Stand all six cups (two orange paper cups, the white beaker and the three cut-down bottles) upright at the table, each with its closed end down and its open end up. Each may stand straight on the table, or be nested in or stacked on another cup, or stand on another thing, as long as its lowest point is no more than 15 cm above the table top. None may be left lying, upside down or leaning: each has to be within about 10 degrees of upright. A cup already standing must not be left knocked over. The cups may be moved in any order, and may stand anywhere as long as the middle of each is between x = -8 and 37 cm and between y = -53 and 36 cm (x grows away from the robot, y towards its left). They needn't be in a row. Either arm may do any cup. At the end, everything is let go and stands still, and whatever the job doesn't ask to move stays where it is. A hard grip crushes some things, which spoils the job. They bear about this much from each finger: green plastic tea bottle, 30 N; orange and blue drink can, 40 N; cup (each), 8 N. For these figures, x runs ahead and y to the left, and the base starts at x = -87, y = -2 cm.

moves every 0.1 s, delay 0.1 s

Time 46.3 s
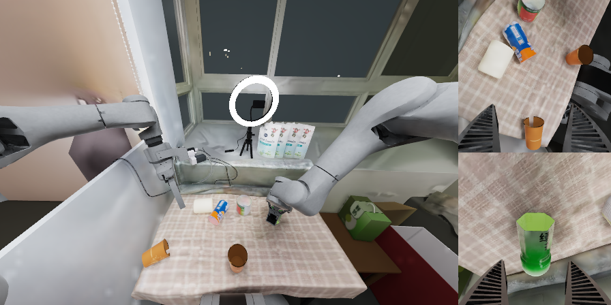C530 R567646365530581551417496555099e596519313 L451613344526594480547469417119e395512293 E500530

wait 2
R500504500
R500507500
R500510500
R499510501
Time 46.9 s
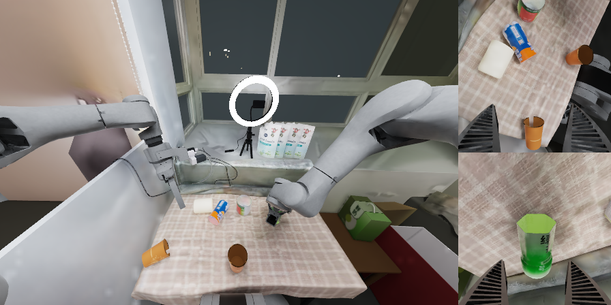C530 R567648365530581551417496556099e596520314 L451613344526594480547469417119e395512293 E500530

R499510501500499499500
R499506500
R499506500
R500507500
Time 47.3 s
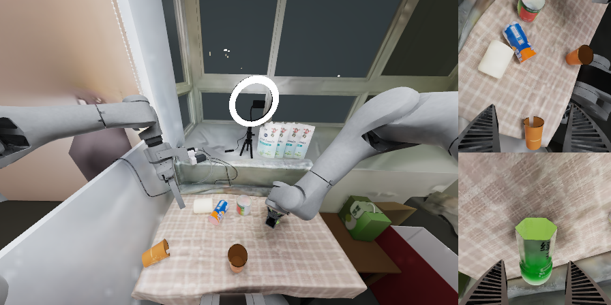C530 R567651365531580551417497555099e595523315 L451613344526594480547469417119e395512293 E500530

R500507500
R499506500
R499506501
R499506501
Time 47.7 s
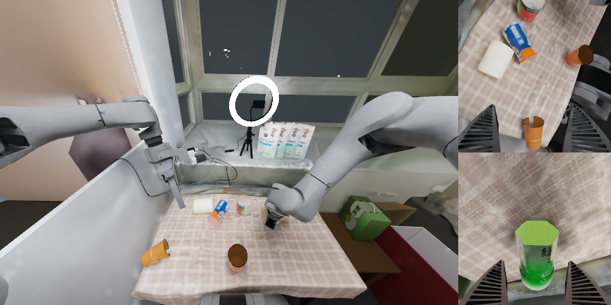C530 R567654365531580551417497555099e594524315 L451613344526594480547469417119e395512293 E500530

R499505501499499500500
R499504500
R498504500
R499504499
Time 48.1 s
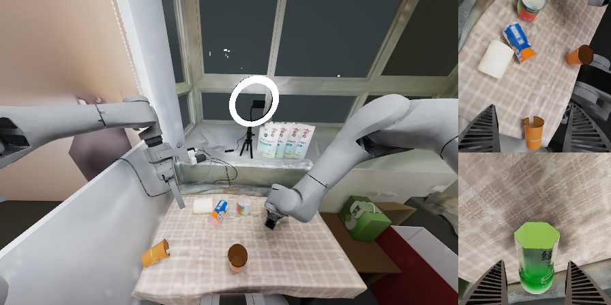C530 R567655365531581550416498555099e594526315 L451613344526594480547469417119e395512293 E500530

R498504499
R498504499500500500476e503507499
R498503500500500500476e503507499
R502504498499500500490
